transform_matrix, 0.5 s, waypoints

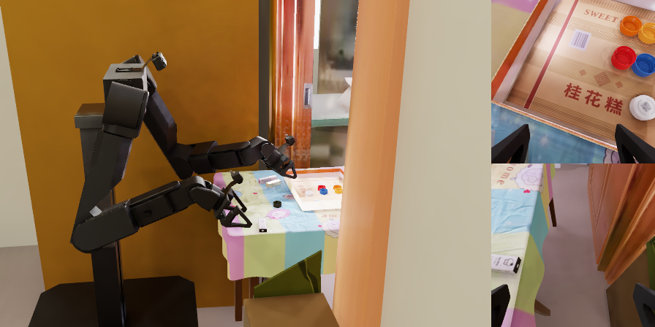R 332 -265 102, 83 1 -56, 1 -100 0, 99. L 548 155 67, 66 24 -72, 35 -94 1, 70. Camera 150 -1693 791, 12 93 -34, 99 -13 0
right matrix: 0.561 0.013 0.828 0.332 0.008 -1.000 0.011 -0.265 0.828 0.001 -0.561 0.102; gripper: 0.099
left matrix: 0.668 0.348 0.658 0.548 0.255 -0.938 0.237 0.155 0.699 0.010 -0.715 0.067; gripper: 0.070

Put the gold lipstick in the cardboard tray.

right matrix: 0.560 0.014 0.828 0.332 0.008 -1.000 0.011 -0.265 0.828 0.001 -0.560 0.101
left matrix: 0.650 0.455 0.609 0.491 0.334 -0.891 0.309 0.177 0.683 0.003 -0.731 0.056; gripper: 0.072
